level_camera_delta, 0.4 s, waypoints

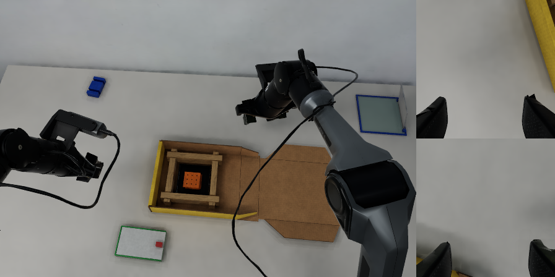R 120 737 436, -18 97 17, 97 14 22, 52. L -249 662 282, 22 93 30, 91 -9 -39, 52. Camera 821, 0 89 46, 100 0 0

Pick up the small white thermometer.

R652492569531470518505 L500500500500500500501
